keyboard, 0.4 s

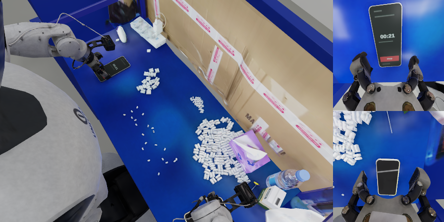R 190 818 19, 33 93 17, 46 0 -89, 120. L -288 821 612, 31 93 19, 52 0 -85, 104. Camera 855, 0 90 44, 100 0 0

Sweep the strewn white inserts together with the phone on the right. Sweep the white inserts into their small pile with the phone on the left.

R> a2 f24 w4 x17 L> d2 f20 w1 k1 q1
